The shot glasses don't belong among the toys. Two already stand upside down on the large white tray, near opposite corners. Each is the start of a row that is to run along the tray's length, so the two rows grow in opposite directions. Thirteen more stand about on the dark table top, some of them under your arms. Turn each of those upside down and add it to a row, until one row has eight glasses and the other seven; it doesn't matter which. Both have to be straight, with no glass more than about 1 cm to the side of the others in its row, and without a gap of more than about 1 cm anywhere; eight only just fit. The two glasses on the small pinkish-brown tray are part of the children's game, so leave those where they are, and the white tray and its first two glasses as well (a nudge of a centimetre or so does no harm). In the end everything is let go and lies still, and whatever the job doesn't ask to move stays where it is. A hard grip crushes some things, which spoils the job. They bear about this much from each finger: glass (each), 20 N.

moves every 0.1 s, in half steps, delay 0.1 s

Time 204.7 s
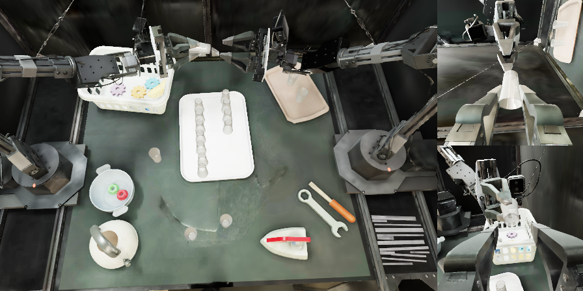C566 R500647385402488514514502599045 L487648386593504535495600501032

R470508495502496506500 L512500499498498494500
R474508493502496504500 L514494495500500494500
R476506493502496504500 L514490499502500494500
R476506495502496504500 L514488501502498494500
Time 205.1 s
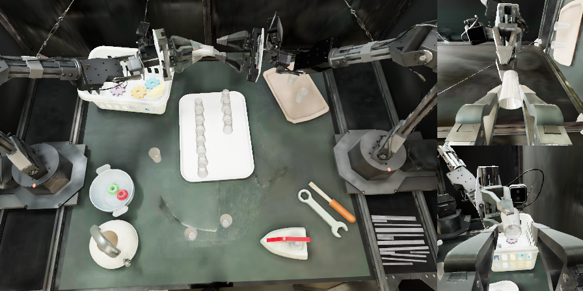C566 R496647385402485512513500599045 L489649386593503536497600499032

R476508495500496504500 L512488501502498494500
R480506493 L510488498502500494500
R486506489 L506488500
R490506490 L502488500
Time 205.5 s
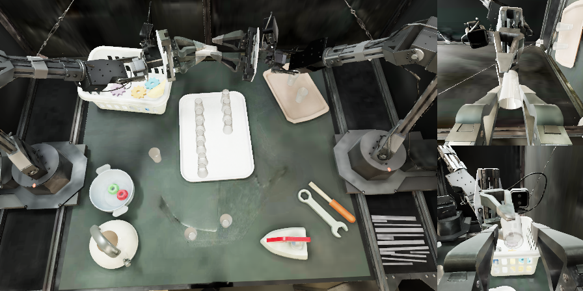C566 R494647385402483511511499599045 L491649386593502536499600499032

R492508492 L502486500
R492506492 L502488500
R492508492 L502488498
R494508494 L500490500
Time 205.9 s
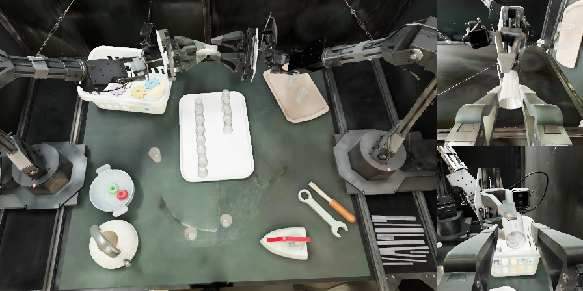C566 R493647385402483511511499599045 L491648386593501536499600499032

R498504498 L500492500
L498494502
L500494500
L498496500
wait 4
L498496502
hold
hold
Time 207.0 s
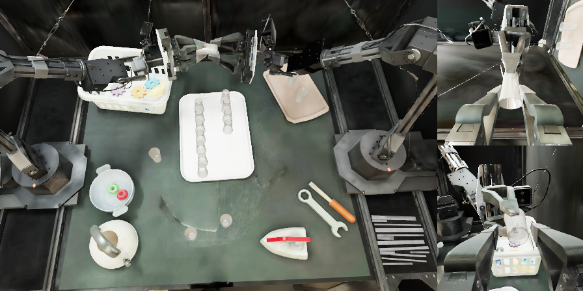C566 R493648384402483511511500599045 L491648386593500536500600500032

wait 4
R500500500502498500495
R500500500502498500495
R500498502500500500490
R502498504500502500490
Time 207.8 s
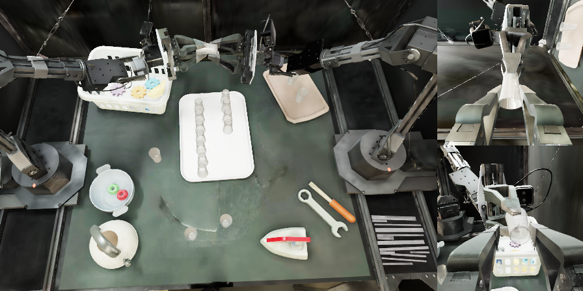C566 R492648384402483509510499600038 L491648386593500536500600500032

R502500504500502500490
R502500502500500500490
R502500502500500500490
R500500498500500500490
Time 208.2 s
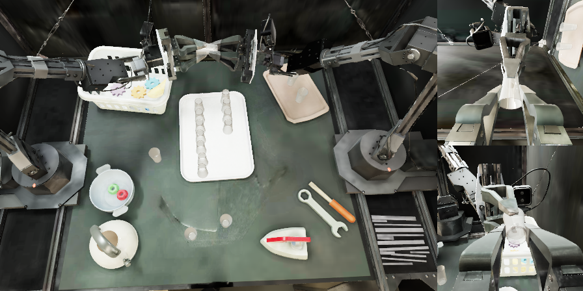C566 R493648384402483510510499599026 L491648385593500536500600500032

R500500500500500500490
R500500498500500500495
R500498498500500500495
R500500498500500500495
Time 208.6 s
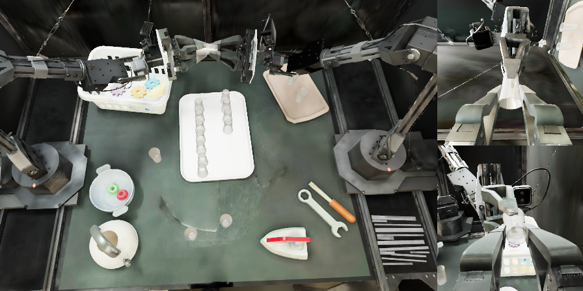C566 R493648384402483510510499599026 L491648385593500536500600500032

R500498498500500500505
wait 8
L500500500500498500520
L500500500500500500520
R524500497496502496500 L482502499500502506512
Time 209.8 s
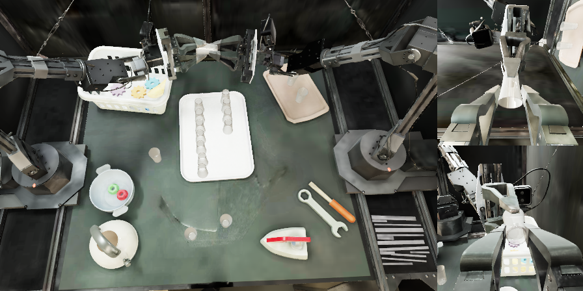C566 R493647384402483510510499599026 L491647386593500537500600500050

R548502498490506492500 L464500500502502510500
R556504502481510481500 L468502505503504520500
R552508508473512473500 L480504503505506528500
R556512512471506467500 L492504500507510532500
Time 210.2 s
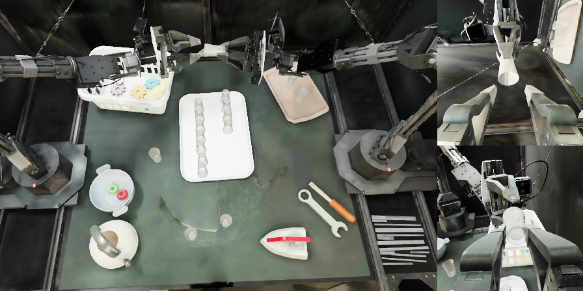C566 R500646382401493514514508599026 L486649386594510533489599501051

R559512513474502465500 L500496502509512532500
R569516517476502461500 L498496502513514533500
R573516515480500461500 L496492498515516533500
R571518515482502459500 L490492490515514533500
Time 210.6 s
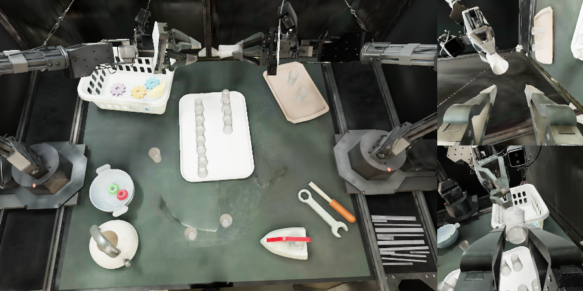C566 R510647382402516512516523596026 L486649384593528525470595505051

R569514517484506457500 L487492481517514533500
R559512515488514459500 L479494467517512533500
R550512510490520462500 L478494455519512531500
R536518504492524466500 L477492441519512529500
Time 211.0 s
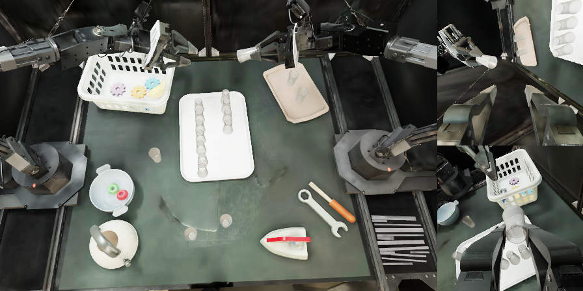C566 R522650382410541515529531591026 L482650378587545520452587512051

R524522495491526468500 L473492437517508529500
R511524486493526472500 L469498433517506527500
R505526486497524474500 L467510428517504527500
R497524486499522478500 L465518428515502525500
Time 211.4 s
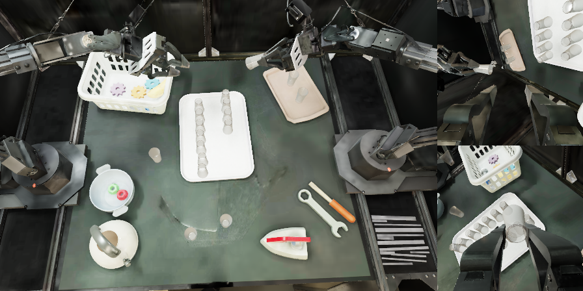C566 R525654378422557524549533581026 L476649366579557521439577519051

R495526488499520480500 L465520428513500525500
R494516498503512488500 L478516453511502517500
R490516496503512488500 L478520455511502517500
R488520491499516486500 L472528449509498518500
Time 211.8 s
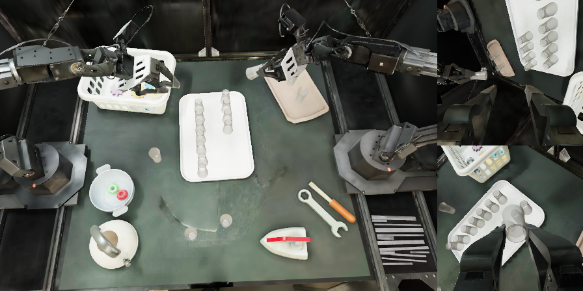C566 R526658375430565530561531573026 L470652357571565525430568521051

R484514491500510490500 L482524451507500514500
R484518489501512488500 L480528449509502514500
R483524485497518486500 L476536447507498518500
R479522483499514486500 L478536447507500518500
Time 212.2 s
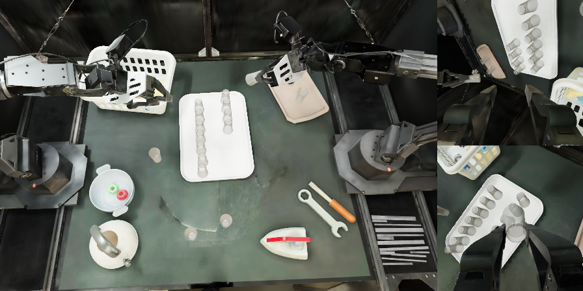C566 R525662370438571533570530565026 L465656347564571529423561521051

R475526477497516484500 L476540445509500518500
R473528475493522484500 L475542443509498518500
R473526475495518484500 L478538447507500518500
R469528473495518484500 L478544447507500520500
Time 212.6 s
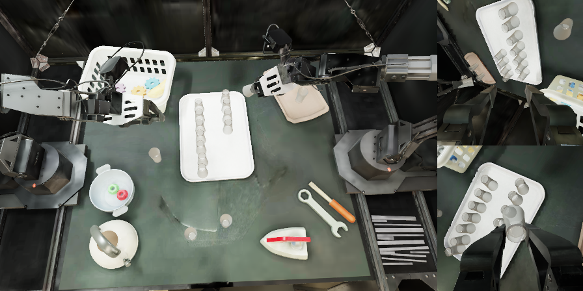C566 R522667364450579536580526554026 L460661337556576532417552522051

R467532471491522484500 L474552447507496524500
R467528473493518486500 L478550451507498522500
R465530472491518484500 L478556451509500524500
R463536468489522481500 L476564451509498528500
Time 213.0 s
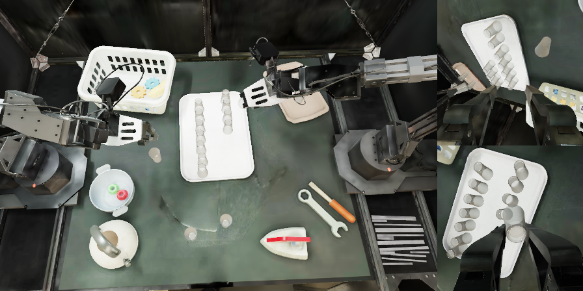C566 R518672359463586536588521542026 L455668329546581536411541521051

R465532472489520485500 L480556459507498524500
R463538470487520483500 L482562461509498528500
R461542472485522483500 L483568467509498530500
R469532481489518487500 L489554471505500524500
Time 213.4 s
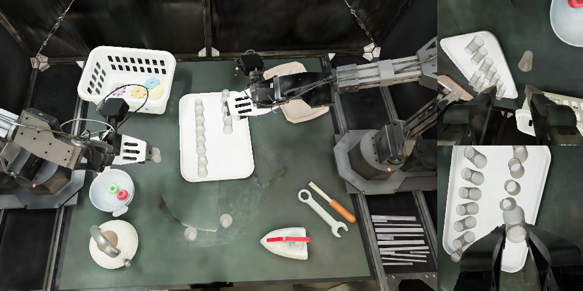C566 R513679353477592532595514527026 L450678322531586540405524521051

R473530483487516487500 L497546480503500520500
R475530485487516485500 L499544486505500520500
R475530487487516485500 L501544486505500522500
R478520493490512492500 L502532490503502516500
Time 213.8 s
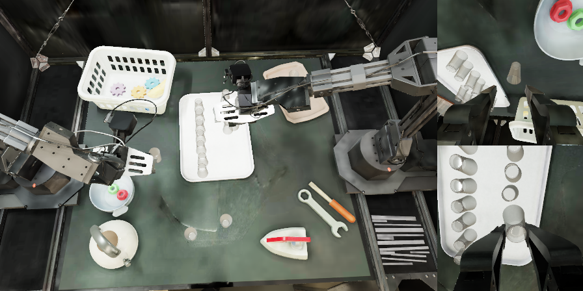C566 R510684349488596525598507518026 L449685320519589542403512520051

R484518499492510494500 L504528492503502512500
R486518503494510496500 L504526496504502510500
R490520508494508494500 L504524496504502508500
R490516510496508496500 L504524496502500508500
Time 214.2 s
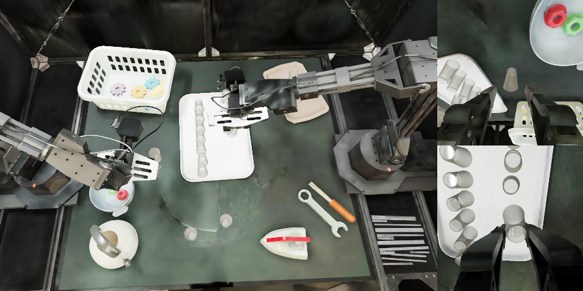C566 R509687346494598520599504514026 L448689320514589543402505521051

R491516512496508496500 L506522496502502506500
R489516512496508496500 L508522496502502506500
R489514512496508496500 L506520498502500506500
R491508514498506498500 L506514498
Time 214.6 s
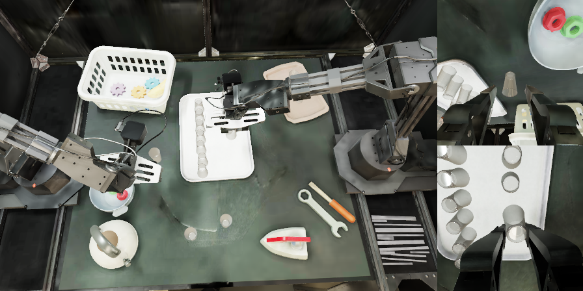C566 R508690346497598518599501511026 L448692319511589543402501522051

R491504514 L504510500
R493502514 L504508500
R493502514 L506506500
R493500514 L504506500
R493502514 L504506500
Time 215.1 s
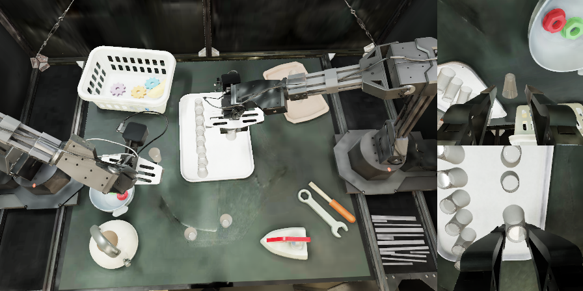C566 R508690346498599517600500510026 L448692319510590543402501522051

R493500514 L504504500
R498502508 L502502502
R498500504
hold
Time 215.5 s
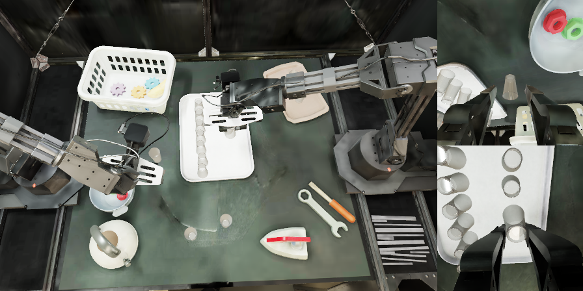C566 R508690347498598517600500509026 L449693319510589544402500522051

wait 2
R500528498 L504508508
R498554494 L505514518
R504564492 L505522528
R510562492 L500526534
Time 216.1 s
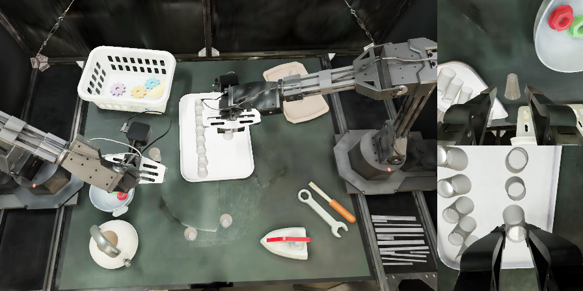C566 R506696348497598518600502508026 L451694321511589543402502521051

R510544492 L498532536
R512530495 L496534538
R512518495 L495526528
R510514496 L495524524
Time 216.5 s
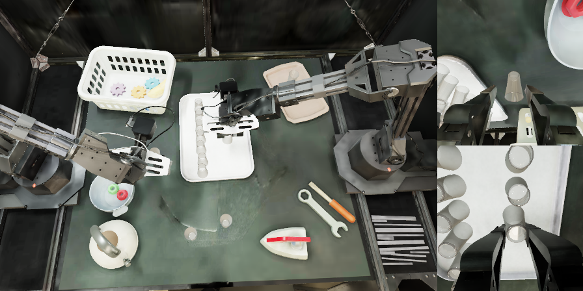C566 R506701348496598518600502508026 L452699327511589543402502520051

R510512496 L495522522
R512510499 L495522522
R512510499 L491518518
R512510499 L491516516
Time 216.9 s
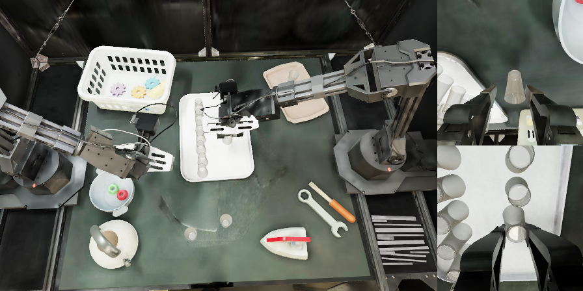C566 R506702348496598518600502508026 L453701330511589543402502520051

R512510501 L491516514
R512510503 L493516514
R512510503 L493514514
R512510501 L489514512
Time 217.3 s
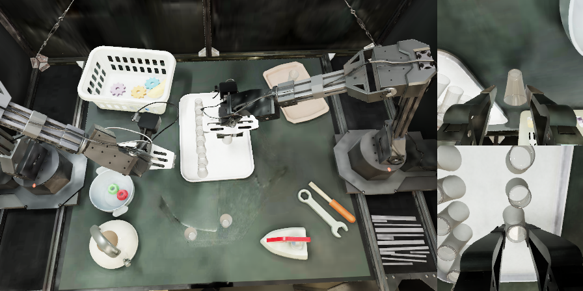C566 R506702348496598518600502508026 L454703333511589543402502521051

R512510501 L490510508
R512508499 L488508503
R512508499 L488506501
R512508499 L488504501
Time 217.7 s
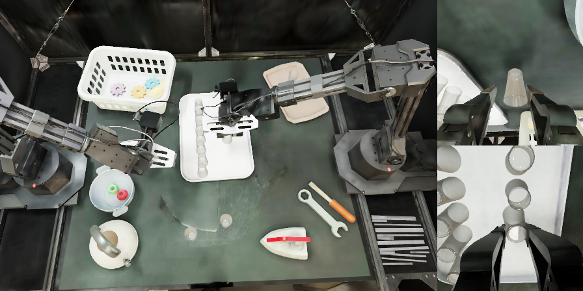C566 R506702348497598518600502508026 L454704333511589543402502521051

R510506500 L490506500
R504504498 L490504500
R504502500 L490504502
R504502498 L492504500
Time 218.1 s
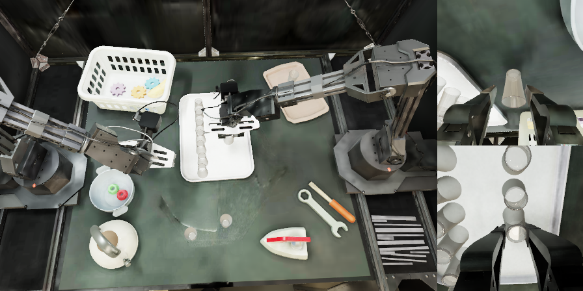C566 R507703348497598518600501508026 L453704334511589544402501521051

R502504500
hold
hold
hold
R502502500500502500521 L500500500500500500495
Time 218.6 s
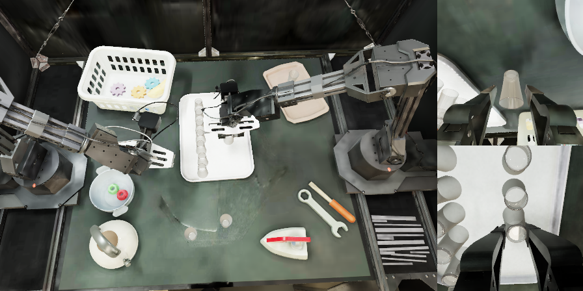C566 R507703348497598518600501509026 L452704334510589544402501521051

R502502500500502500521 L500498500500500500495
R498498500500500500512 L502498500500502500490
R496496500 L502498500500500500490
R496496500 L502498500500500500490
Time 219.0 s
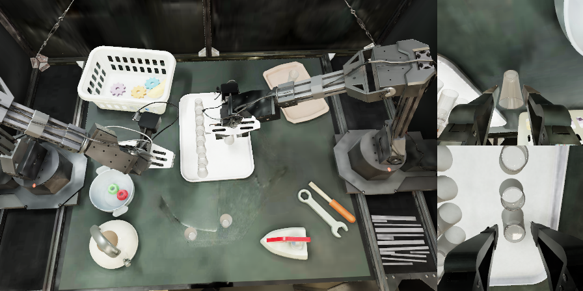C566 R508704348498598518600500509045 L452705334510589544402500522039

R496496500 L502498500500500498490
R496496500 L502498500500500498490
R496496502 L502498500500500500490
R496496500 L502498500500500500495
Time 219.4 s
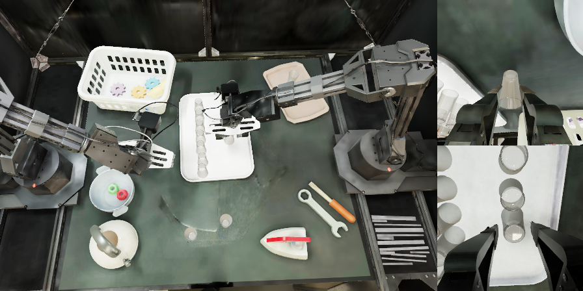C566 R508704348499598518600500509045 L452705334510589544402500522032

R496498500 L502500498500500498495
R496498502 L502500498500500498495
R498498500 L502498500500500500505
L500500498
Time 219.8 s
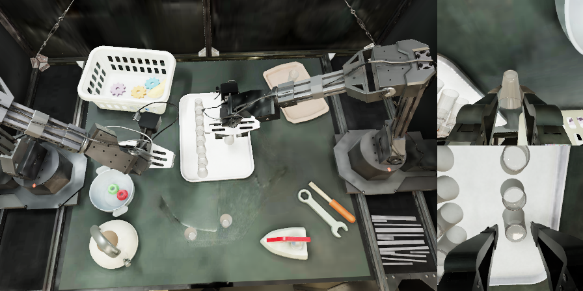C566 R507703348498598518600500508045 L452704334510589544402500522032

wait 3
R500470500506496506500 L500476500500500494500
R500440500511490513500 L502454500499500488500
R502416502519482519500 L502434500497500478500
R508410500523476523500 L500428504495500472500
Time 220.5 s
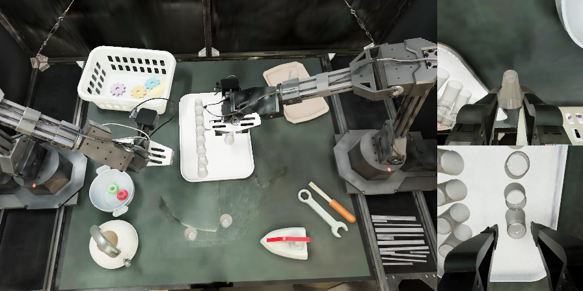C566 R507695350492597523599505513045 L453697334517589543403508521032

R516412505525470525500 L503422512495502468500
R521412515525468525500 L511418521495502468500
R531416525525466525500 L517418533495504468500
R537420532525466523500 L520420541493504468500
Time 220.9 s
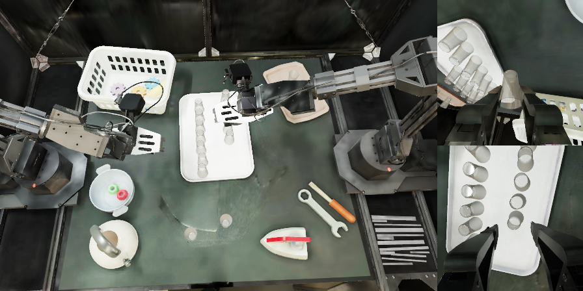C566 R510679353472590534593518531045 L455682336535585540407528522032

R538424542523466523500 L526422549493506470500
R542430552521466521500 L532424553493506470500
R541434558519466523500 L539422560493506470500
R539436558517466523500 L545424562493506470500
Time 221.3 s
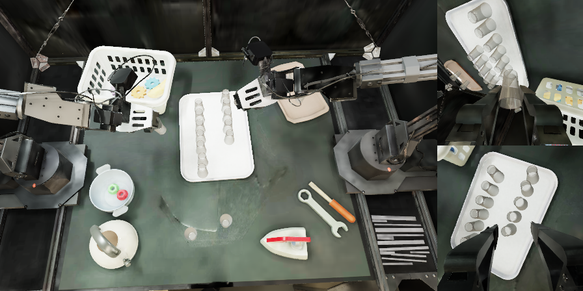C566 R516665361451579537580524554045 L460670345551579534414545524032

R536442556515468523500 L549424566491504470500
R534452554513472521500 L551426568491504470500
R526464545509476520500 L549434570491504470500
R518472539507478520500 L547444568491504472500
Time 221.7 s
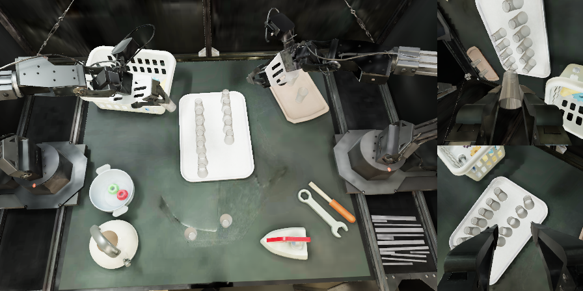C566 R522654371435568533564526573045 L467658356565571527424559526032

R509488522501488514500 L536462550493500478500
R507492520499490514500 L538468552493500478500
R507492522503482514500 L543466560493502476500
R507498520499490512500 L534474552495498482500
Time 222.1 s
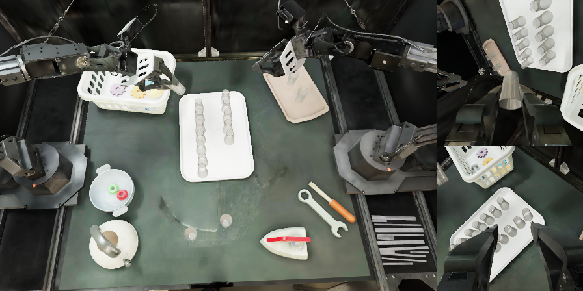C566 R524650376426561528552526582045 L473653364574563522433570526032

R505500522497492514500 L534478556491496480500
R501498520501484516500 L541480558493500476500
R501502528505480522500 L541484570489496469500
R499506530503480524500 L539486572487490467500
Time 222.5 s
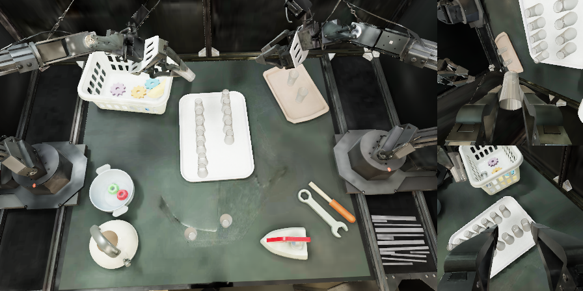C566 R525647380418552523540524588045 L479650372582554518443579523032

R485510523503480530500 L535488566488488465500
R473508519502480534500 L533488560488486465500
R458510508504486536500 L526490549488484465500
R448508502506490538500 L518494541488482465500
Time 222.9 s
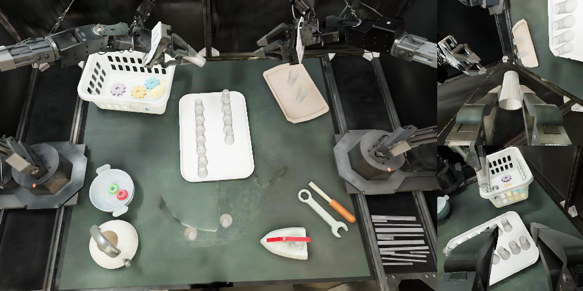C566 R521647385407534515523521595045 L485648381590538520459590516032

R436510497508496538500 L511500531487480467500
R426510491510500538500 L505504522485480469500
R425510487512502539500 L501504514485482469500
R430510489512504537500 L502504506487484469500
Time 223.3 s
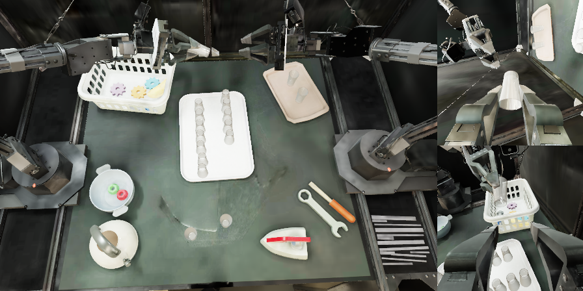C566 R509646385402510515516512598045 L486647385593521529476597508032

R454510492507504524500 L502506502491488478500
R464508492509500522500 L504506498491492478500
R464506492515496525500 L504504500493492476500
R470504491513496521500 L504506500495494482500
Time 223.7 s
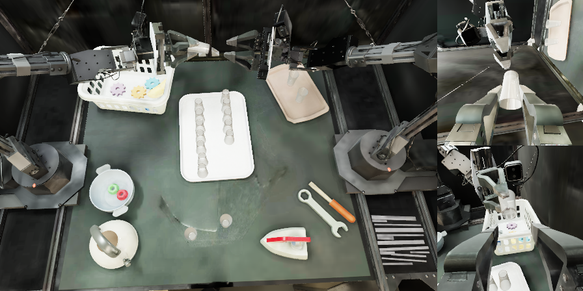C566 R502648385401494516515505599045 L486647386594508535491600502032

R472498493507496514500 L512506497497496488500
R472498495504496510500 L516506495498498492500
R472498495504494508500 L518506495
R474500493504494506500 L516506497500500496500
